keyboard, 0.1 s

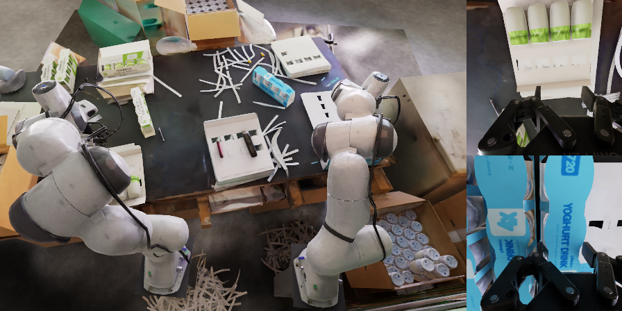R 588 1063 777, -1 100 0, -17 0 99, 63. L -550 921 561, 0 100 0, -99 0 -14, 65. Camera 1151, 2 87 50, 100 -2 0

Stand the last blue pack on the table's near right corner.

R> d1 r21 L> x1
